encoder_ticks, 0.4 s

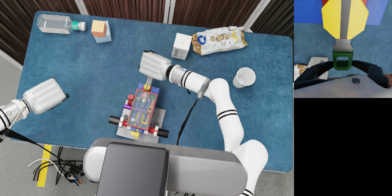R joints 66 -107 73 -30 -40 -46 -127, 535 2 120, 32 -3 -95, 9 100 0, 31, tips -10 73 129, -9 127 135, -15 88 81, -33 87 76, -52 92 73. L joints 7 -80 -98 -102 -114 53 248, 336 303 201, 1 0 -100, 72 -70 1, 0, tips -8 90 130, -5 112 139, 6 89 89, 23 90 84, 42 97 82. Camera 197 -20 1105, 21 3 -98, 13 -99 0
2801,829,2876,1712,1588,1526,607,31,-10,73,129,-9,127,135,-15,88,81,-33,87,76,-52,92,73,2129,1134,928,885,746,2650,4872,0,-8,90,130,-5,112,139,6,89,89,23,90,84,42,97,82

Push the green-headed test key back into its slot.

2776,839,2858,1654,1577,1555,631,0,-10,73,129,-9,127,135,-15,88,81,-33,87,76,-52,92,73,2129,1134,928,885,746,2650,4872,0,-8,90,131,-5,112,139,6,89,89,23,90,84,42,97,82
